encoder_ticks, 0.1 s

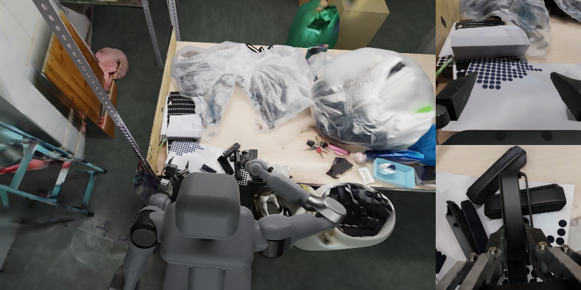R joints -22 33 -31 118 112 -30 56, 458 -129 52, 46 23 -86, 17 -97 -17, 24. L joints 99 -71 -30 -129 -12 13 -1, 416 207 118, 94 -16 -29, -17 -99 -1, 88. Camera -109 -20 1342, 46 2 -89, 9 -100 2
1794,2428,1690,3395,3317,1704,2680,24,3177,1236,1712,581,1913,2198,2039,88

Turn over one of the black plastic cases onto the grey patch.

1804,2423,1697,3406,3340,1698,2697,16,3180,1243,1710,583,1911,2184,2052,82
